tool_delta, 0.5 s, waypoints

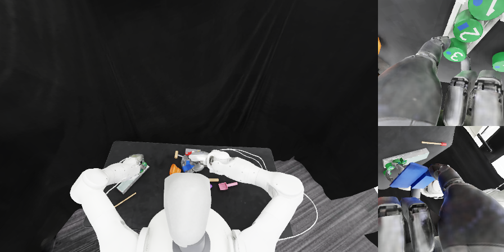R -19 980 503, -65 70 -29, 41 0 -91, 28, tips -34 -76 201, -33 -112 199, -19 -75 100, -1 -79 94, 18 -86 82. L -307 1174 631, 15 99 8, -45 -1 89, 31, tips -45 75 198, -44 117 198, -27 76 99, -7 78 93, 13 87 85. Camera 1209, 0 77 64, 100 0 0

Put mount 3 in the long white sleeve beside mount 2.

R500500500500500500487t500500500i500499500 L509497507501502500487t500500500i500500500
